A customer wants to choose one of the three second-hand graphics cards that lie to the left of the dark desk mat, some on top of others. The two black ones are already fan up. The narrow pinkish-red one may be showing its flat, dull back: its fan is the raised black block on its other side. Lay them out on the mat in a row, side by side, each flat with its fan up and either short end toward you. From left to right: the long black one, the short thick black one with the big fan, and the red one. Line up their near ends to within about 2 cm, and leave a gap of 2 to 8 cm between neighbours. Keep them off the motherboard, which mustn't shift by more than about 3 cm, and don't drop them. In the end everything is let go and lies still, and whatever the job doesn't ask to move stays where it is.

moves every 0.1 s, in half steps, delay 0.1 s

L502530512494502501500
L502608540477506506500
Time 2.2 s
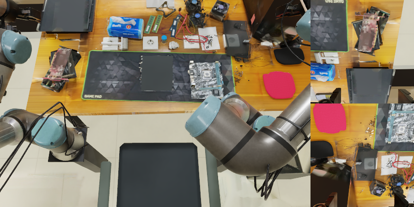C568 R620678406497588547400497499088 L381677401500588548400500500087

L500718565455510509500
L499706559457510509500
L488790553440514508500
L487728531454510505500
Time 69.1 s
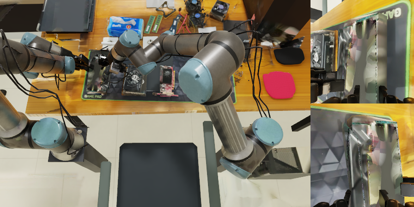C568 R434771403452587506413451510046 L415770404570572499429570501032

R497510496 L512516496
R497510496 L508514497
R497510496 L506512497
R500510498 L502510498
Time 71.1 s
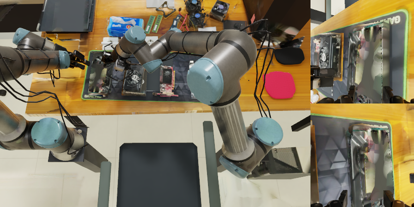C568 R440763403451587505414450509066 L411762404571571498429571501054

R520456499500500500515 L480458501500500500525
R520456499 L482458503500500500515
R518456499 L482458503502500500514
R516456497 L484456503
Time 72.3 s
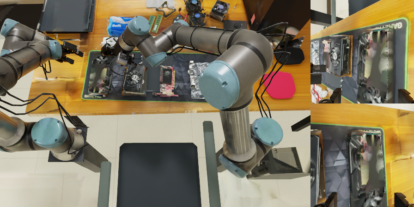C568 R445750402451587505414451509088 L407749404571571499429571501087

R502494500
R502494500
hold
hold
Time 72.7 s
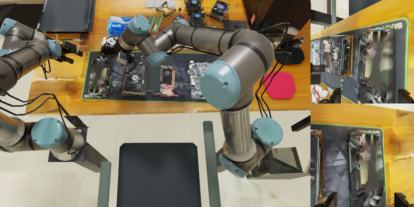C568 R445749402451587505414450509088 L407748404571571499429571501087

hold
hold
hold
hold
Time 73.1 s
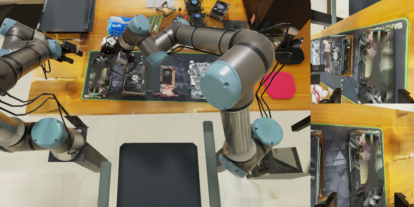C568 R445749402451587505414450509088 L406748404571571499429571501087

hold
hold
hold
hold
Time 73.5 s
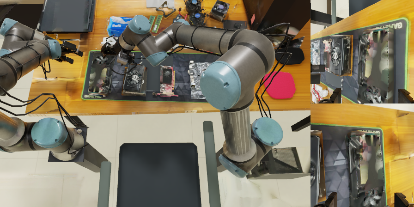C568 R445749402451587505414450509088 L406748404571571499429571502087

hold
hold
hold
hold
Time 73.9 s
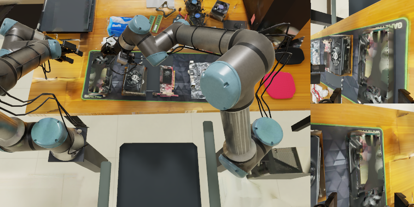C568 R445749402451587505414450509088 L406748404571571499429571502087

hold
hold
hold
hold
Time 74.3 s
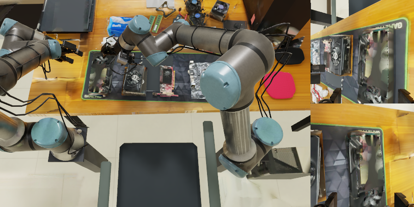C568 R445749402451587505414450509088 L406748404571571499429571502087

done
